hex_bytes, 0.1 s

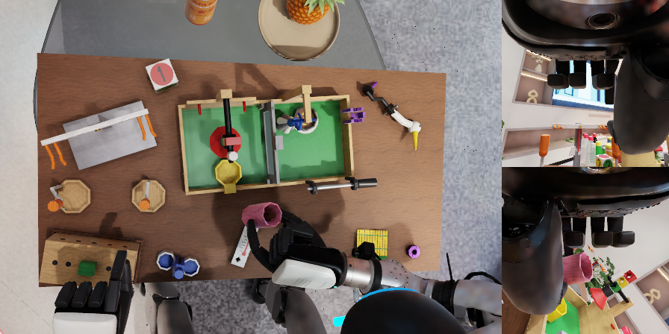R 159 743 -127, -52 50 69, 84 45 31, 39, tips -30 -69 207, -29 -125 216, -11 -72 124, 12 -75 124, 33 -86 130. L -72 670 -171, 27 49 83, 0 -86 51, 30, tips 3 80 199, 4 127 207, 10 76 122, 32 81 120, 54 87 122. Camera 1016, 18 98 -5, 98 -18 0

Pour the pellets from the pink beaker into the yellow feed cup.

8047AA8517847F58C7FFF800800800800800800800800800800800800800800800800800800800800800B63800800800800800800800800800800800800800800800
